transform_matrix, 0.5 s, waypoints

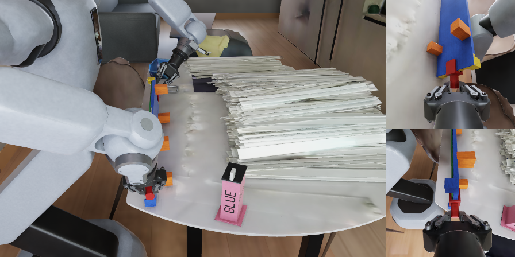R 247 -283 76, 4 54 -84, 100 1 6, 20. L 243 345 78, -58 -49 -65, -74 -1 67, 22. Camera 300 -928 604, 7 87 -48, 100 -7 1
right matrix: -0.037 0.998 0.043 0.247 0.840 0.007 0.543 -0.283 0.542 0.056 -0.839 0.076; gripper: 0.020
left matrix: 0.337 -0.745 -0.576 0.243 -0.869 -0.012 -0.494 0.345 0.361 0.667 -0.652 0.078; gripper: 0.022

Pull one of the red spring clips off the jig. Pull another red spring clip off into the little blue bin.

right matrix: -0.318 0.822 0.472 0.254 0.833 0.005 0.554 -0.317 0.453 0.570 -0.686 0.076; gripper: 0.006
left matrix: 0.091 -0.984 -0.151 0.250 -0.870 -0.005 -0.492 0.307 0.484 0.176 -0.857 0.081; gripper: 0.005
